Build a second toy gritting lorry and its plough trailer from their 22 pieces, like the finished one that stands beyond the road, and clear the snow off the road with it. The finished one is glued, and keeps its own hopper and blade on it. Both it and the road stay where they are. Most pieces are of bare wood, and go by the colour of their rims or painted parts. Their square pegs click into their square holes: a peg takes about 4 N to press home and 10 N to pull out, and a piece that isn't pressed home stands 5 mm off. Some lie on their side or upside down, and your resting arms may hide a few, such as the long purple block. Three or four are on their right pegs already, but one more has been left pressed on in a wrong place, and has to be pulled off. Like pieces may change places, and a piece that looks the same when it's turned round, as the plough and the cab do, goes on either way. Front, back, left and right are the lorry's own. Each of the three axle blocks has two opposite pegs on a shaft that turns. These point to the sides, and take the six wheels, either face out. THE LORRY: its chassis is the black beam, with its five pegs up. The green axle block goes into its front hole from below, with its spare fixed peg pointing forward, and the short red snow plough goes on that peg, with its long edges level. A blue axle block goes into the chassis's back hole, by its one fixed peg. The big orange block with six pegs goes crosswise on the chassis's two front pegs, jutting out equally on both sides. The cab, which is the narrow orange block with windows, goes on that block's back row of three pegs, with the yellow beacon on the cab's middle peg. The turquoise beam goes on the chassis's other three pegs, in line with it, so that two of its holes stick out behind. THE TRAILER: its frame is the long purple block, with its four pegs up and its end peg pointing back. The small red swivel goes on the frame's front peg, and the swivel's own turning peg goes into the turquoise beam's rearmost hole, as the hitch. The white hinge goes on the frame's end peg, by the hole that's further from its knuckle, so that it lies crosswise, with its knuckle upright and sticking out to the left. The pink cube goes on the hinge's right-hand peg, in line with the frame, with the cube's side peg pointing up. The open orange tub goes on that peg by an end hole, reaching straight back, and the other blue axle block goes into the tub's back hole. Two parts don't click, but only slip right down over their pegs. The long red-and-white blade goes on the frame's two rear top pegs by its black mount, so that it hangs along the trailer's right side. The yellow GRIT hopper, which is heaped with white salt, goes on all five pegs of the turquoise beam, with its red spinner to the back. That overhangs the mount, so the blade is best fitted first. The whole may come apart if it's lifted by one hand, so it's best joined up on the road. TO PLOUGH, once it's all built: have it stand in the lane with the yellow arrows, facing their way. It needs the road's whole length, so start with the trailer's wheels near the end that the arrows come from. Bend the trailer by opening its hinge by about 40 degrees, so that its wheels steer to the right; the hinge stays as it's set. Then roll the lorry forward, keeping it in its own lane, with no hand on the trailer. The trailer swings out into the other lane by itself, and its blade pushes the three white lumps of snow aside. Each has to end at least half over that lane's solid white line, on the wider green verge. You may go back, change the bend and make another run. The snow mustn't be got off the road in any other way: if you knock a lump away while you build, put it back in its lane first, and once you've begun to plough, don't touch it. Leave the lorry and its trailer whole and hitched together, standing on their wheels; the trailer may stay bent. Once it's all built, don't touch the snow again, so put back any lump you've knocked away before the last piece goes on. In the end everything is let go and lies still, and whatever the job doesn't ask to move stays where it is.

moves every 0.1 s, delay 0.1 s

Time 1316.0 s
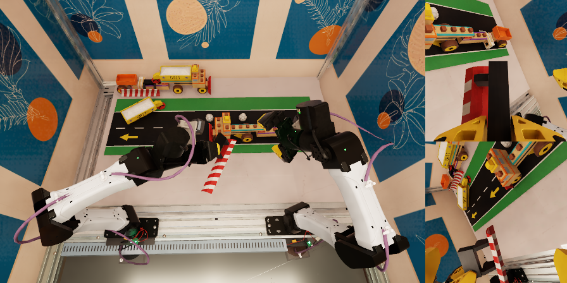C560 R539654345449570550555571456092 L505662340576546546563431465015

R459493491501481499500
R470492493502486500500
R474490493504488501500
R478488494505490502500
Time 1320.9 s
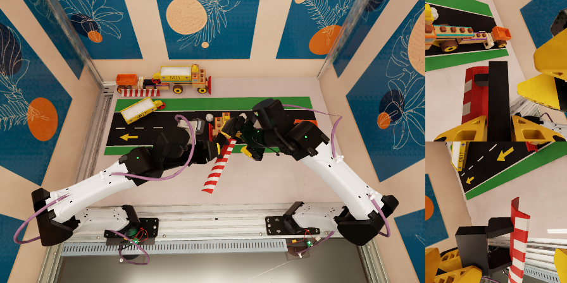C560 R516660345439571536565571473092 L505662340576546546563431464015

R491504502
R490506502
R490506502
R490506503
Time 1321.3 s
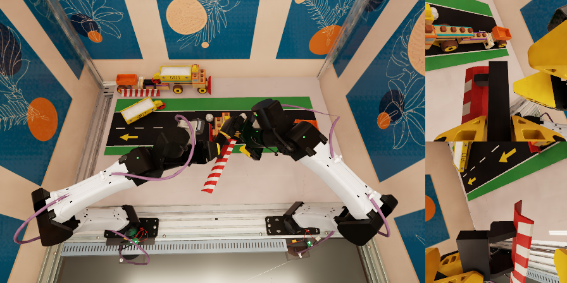C560 R515661346438570536565571474092 L505662340576546546563431464015

R490507502
R489507502
R490506501
R492505501
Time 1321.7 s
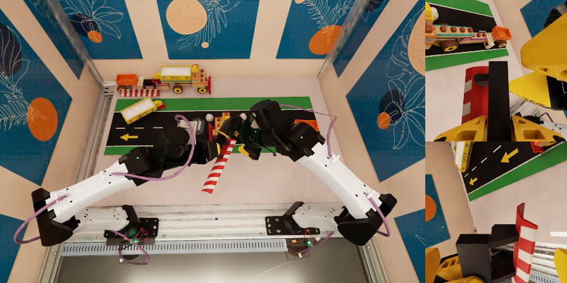C560 R514662347437569536564572475092 L505662340576546546563431465015

R493505501
R493506501
R493506501497499499500
R493506501498499499500
R493506501498498499500
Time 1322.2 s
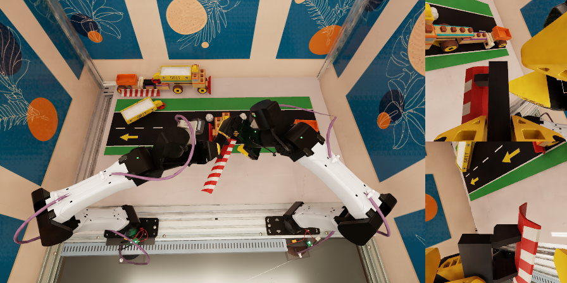C560 R513662347437569537564572474092 L505662340576546546563431465015

R493506500498498499500
R494506500498498499500
R494506500498498499500
R494506501498498499500
R494506500498498499500
R494506500498498499500
R494506501498498499500
R494506501498498499500
R494506500498498499500
R494506501498498499500
R494506501498498499500
R494506501498498499500
R494506501
R494506501
R495505501
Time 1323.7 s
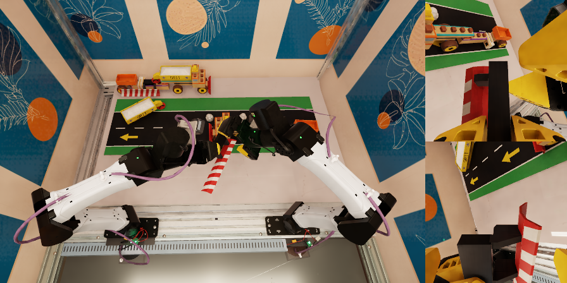C560 R513662347437569536564572474092 L505662340576546546563431465015

R495504500
R496504500
R496503500
R496504500
R496504500
R496504500
R496504500
R496504500
R496503500
R497502499
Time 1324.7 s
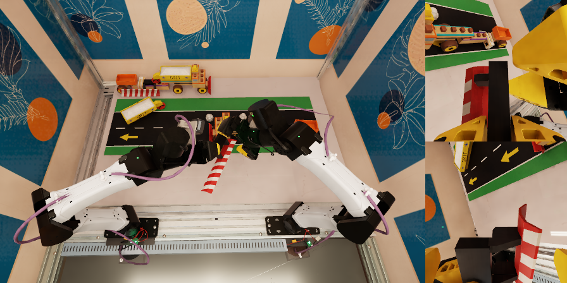C560 R512663347438570536565571474092 L505662340576546546563431465015

R498500499
R498499499
R498499499
R498499499
R498499499
R498499499
R498499498
R499499498
R499498499
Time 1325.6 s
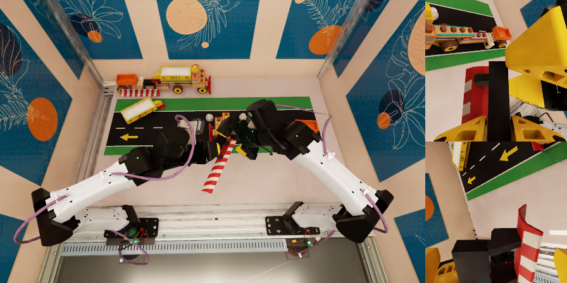C560 R512663347438570535565571474092 L505662340576546546563431465015

hold
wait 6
R500499500500500500460
R500499500500500500460
R500499500500500500460
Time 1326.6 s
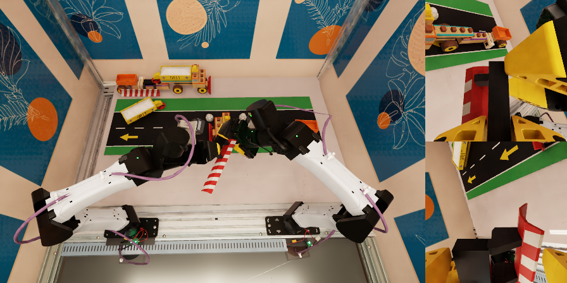C560 R512663347437570535565571474070 L505662340576546545563431465015

R500499500500500500460
R500499500500500500460
R500499500500500500460
hold
